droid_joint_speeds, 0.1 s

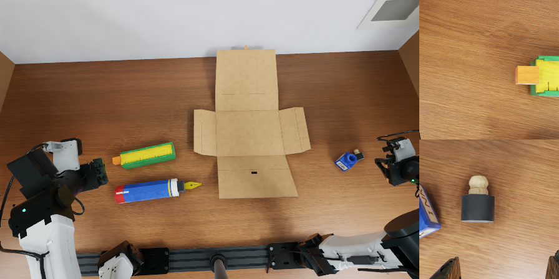R joints -61 102 66 -40 -33 -71, 256 -518 94, 59 8 -81, 23 -97 7, 36. L joints 29 58 48 -46 11 15, 247 350 170, 56 11 -82, 19 -98 0, 82. Camera 68 20 797, 37 -1 -93, -4 -100 -1

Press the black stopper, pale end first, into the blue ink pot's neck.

[0.17, 0.18, -0.16, 0.45, 0.07, 0.22, 0.65, 0.00, 0.00, 0.00, 0.00, 0.00, 0.00, 0.19]
